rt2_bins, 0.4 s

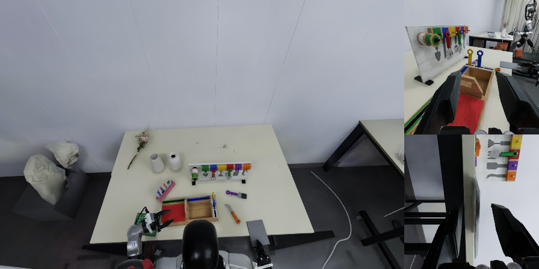R 113 -278 1, 98 18 -1, 1 0 100, 33. L 215 151 175, 40 -92 4, -92 -40 2, 41. Camera -54 -19 1076, 65 0 -76, -4 -100 -3

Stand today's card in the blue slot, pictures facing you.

0 132 129 128 128 128 128 155 128 128 128 128 128 127 123
